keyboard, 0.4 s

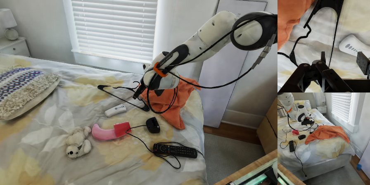R 5 623 857, -43 87 24, -46 2 -89, 59. Camera 710, 2 58 82, 100 -3 0

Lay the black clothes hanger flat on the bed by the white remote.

-
